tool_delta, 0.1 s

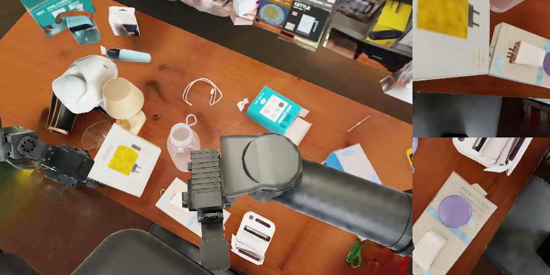R 4 624 82, 0 100 0, -100 0 -8, 66. L -256 667 139, 45 88 -15, -36 2 -93, 5. Camera 763, 0 94 35, 100 0 0

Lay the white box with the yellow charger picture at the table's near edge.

R500500500500500500501 L483511541497501501495
